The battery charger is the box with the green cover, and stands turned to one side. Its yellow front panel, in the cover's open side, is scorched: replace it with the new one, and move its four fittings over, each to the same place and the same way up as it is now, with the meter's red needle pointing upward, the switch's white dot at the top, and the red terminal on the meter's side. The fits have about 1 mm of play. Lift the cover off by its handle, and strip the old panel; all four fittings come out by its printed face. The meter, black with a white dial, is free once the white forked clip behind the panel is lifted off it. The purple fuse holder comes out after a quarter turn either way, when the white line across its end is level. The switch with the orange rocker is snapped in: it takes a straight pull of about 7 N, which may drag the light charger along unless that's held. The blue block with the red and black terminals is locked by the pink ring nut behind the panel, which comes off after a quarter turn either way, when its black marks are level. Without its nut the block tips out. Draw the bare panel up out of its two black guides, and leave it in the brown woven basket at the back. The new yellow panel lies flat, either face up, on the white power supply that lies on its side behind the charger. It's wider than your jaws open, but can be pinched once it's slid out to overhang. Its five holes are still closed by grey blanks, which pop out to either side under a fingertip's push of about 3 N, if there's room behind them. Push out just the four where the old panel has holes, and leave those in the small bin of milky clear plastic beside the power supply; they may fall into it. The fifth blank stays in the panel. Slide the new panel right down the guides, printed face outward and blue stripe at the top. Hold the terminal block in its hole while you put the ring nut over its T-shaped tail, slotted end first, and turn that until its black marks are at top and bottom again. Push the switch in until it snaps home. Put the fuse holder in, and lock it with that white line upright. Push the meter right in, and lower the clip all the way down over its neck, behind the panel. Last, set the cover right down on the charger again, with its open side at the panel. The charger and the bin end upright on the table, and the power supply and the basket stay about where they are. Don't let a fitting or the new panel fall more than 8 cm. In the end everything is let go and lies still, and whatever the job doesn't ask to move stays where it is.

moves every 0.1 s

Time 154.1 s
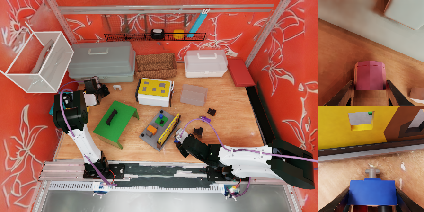C560 R521706314450566556570493571043 L406707401494563577590469532034

R492489504503500506490 L498498500
R497496501501500502490 L498498500
R500500500500500500490 L498498500
L498498500
L498498500
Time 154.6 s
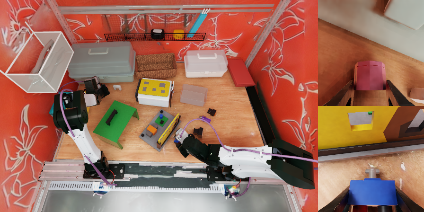C560 R521706314450566556570493571043 L406707401494563577590469532034

L499498501
R499499501 L499498501
R499499501 L499498501
L499498501
L499498500
L499498500
L499498500
L499498501
L500498501
L499498501
L499498500
L499498500
L499498501500500500514
L499498500500500500514
L499498501500500500514
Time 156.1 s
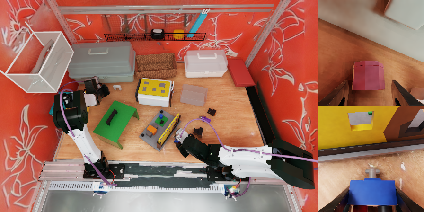C560 R521706314450566556570493571043 L406707401494563577590469532046

L500498501
L500498501
L500498501
R501498497500498502490 L501483498
R503495495500496503490 L501469496
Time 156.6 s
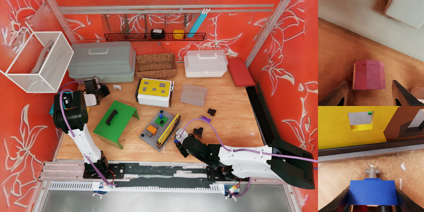C560 R521706314450566556570493571043 L406707400494564577590469532046

R504492495501495505490 L501448495
R503488495502495506490 L500427497
R500484498503495508490 L503406502503501501500
R498480500504496509490 L507397504
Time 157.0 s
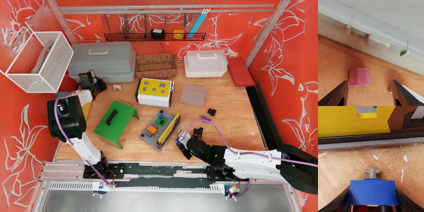C560 R524706311446566552566495575043 L406688400494562578590469532046

R496476502504496511490 L534415497497506500500
R493472504505496513490 L560438488492511500500
R491469505506496515490 L587473477487516500500
R490467505507496515490 L596494471485517501500
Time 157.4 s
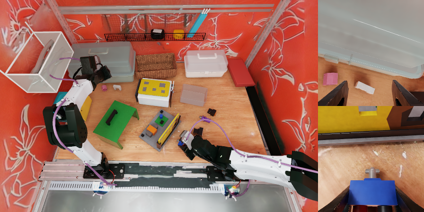C560 R526704310442565549563498578043 L425669400503564576593470521046

R490458504507494516490 L591500464487516503500
R491450504508493516490 L585496462490515504500
R493436505507493514490 L580488457493515505500
R494425505507493511490 L577486453494516505500
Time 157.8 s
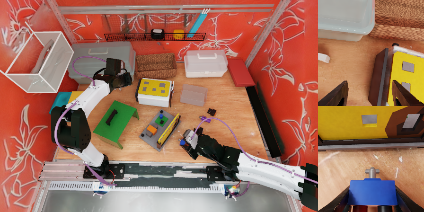C560 R527698309436561547559501580043 L455673389516574566597476504046

R500429516505494508490 L573487446494516506500
R508440527504496506490 L570488442494517506500
R519459532504497506490 L564487436495517507500
R521467529506494507490 L560486432496517508500
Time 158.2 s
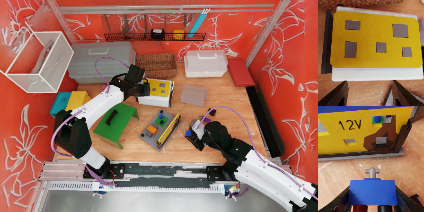C560 R535688317438563547563504578043 L480673371524580555597482484046

R519465527509491510490 L553485427497518509500
R517459529513489512490 L547485423498518510500
R519456537515488512490 L539484419499519510500
R523457543517488510490 L532483417500519511500
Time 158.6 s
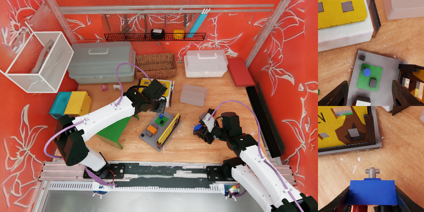C560 R546689325436562545564512576043 L499672345529584545591490461046

R531458551519487509490 L522484420502518511500
R537460556520487507490 L514488424502518510500
R543461561522487506490 L503499447503511508500
R546463563522488504490 L496510468502506506500
